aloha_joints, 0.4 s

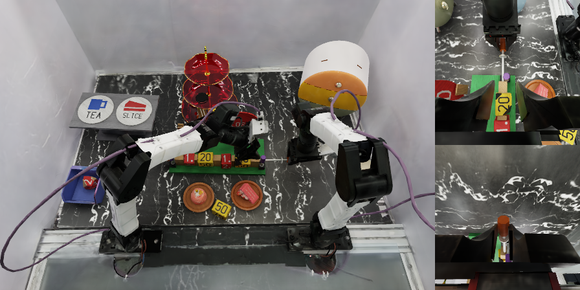R joints 9 94 61 -59 6 100, 267 -251 50, -2 -12 -99, -100 2 2, 20. L joints -47 106 75 -7 39 24, 259 -117 134, -4 -88 -48, -100 3 2, 40. Camera -189 3 940, 51 1 -86, -1 -100 -2
[-0.814, 1.854, 1.314, -0.113, 0.674, 0.420, 0.42, 0.158, 1.636, 1.065, -1.037, 0.107, 1.737, 0.21]

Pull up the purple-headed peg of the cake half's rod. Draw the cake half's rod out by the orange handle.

[-0.814, 1.854, 1.314, -0.113, 0.674, 0.420, 0.42, 0.078, 1.606, 1.028, -1.029, 0.165, 1.671, 0.07]
